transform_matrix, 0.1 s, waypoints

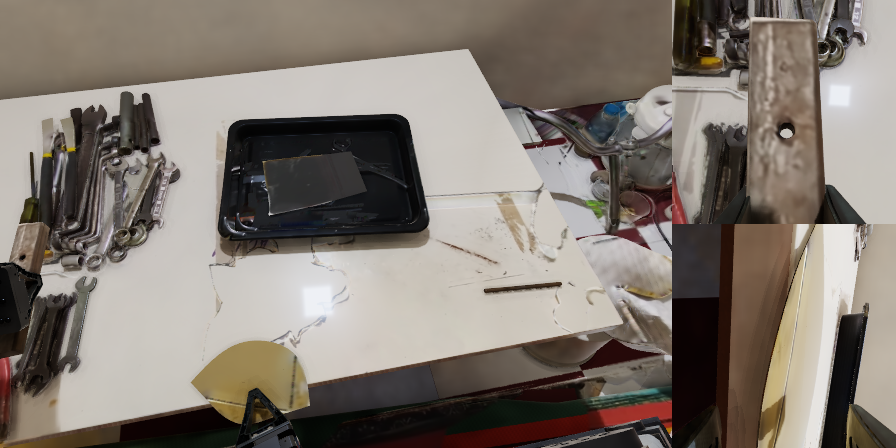R 144 107 8, 91 23 -34, 32 10 94, 55. L 303 353 170, 63 0 -78, 0 -100 0, 30. Camera 48 28 614, 52 -10 -85, -18 -98 1
right matrix: -0.246 0.324 0.913 0.144 0.969 0.101 0.225 0.107 -0.019 0.941 -0.339 0.008; gripper: 0.055
left matrix: 0.779 0.001 0.627 0.303 0.002 -1.000 -0.002 0.353 0.627 0.003 -0.779 0.170; gripper: 0.030

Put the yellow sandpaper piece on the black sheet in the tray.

right matrix: -0.253 0.342 0.905 0.144 0.967 0.101 0.232 0.109 -0.012 0.934 -0.357 0.006; gripper: 0.014
left matrix: 0.776 0.008 0.631 0.302 0.010 -1.000 0.000 0.352 0.631 0.006 -0.776 0.170; gripper: 0.000
